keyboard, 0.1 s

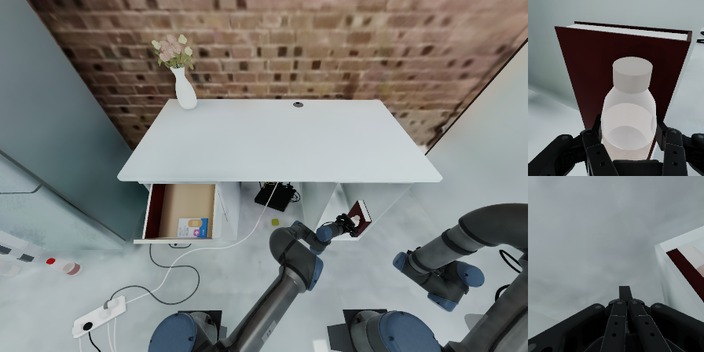R 764 1008 332, 3 85 52, -93 -17 33, 0. L 563 1085 545, 81 42 41, 46 0 -89, 59. Camera 529, 0 76 65, 100 0 0

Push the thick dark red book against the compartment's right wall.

R> x1 L> r1 w1 x34
